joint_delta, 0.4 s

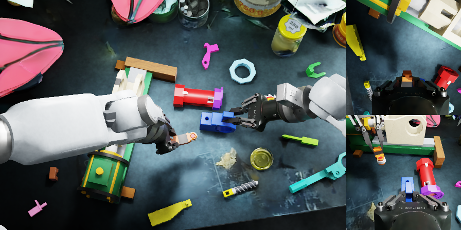R joints -42 26 -21 96 32 -15 -42, 429 -186 77, 25 67 -70, 93 -36 -1, 14. L joints -36 -69 104 -103 97 -29 -9, 392 -45 112, 2 -33 -94, 100 1 2, 23. Camera 91 33 1278, 30 -7 -95, -23 -97 0

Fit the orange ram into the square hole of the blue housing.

R500500500500500500500486 L551381546741660618264477
